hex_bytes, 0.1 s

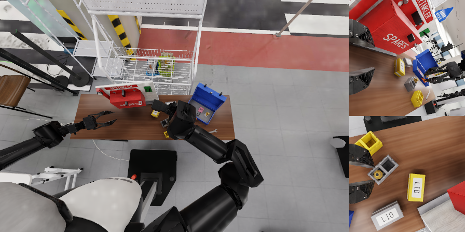R -31 702 169, -24 97 8, 30 0 95, 25. L -398 705 186, 89 26 37, 24 41 -88, 43. Camera 854, 0 97 26, 100 0 0

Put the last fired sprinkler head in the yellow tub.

7EB80E7F97FC7FB80BB997FE8048028008008008F9
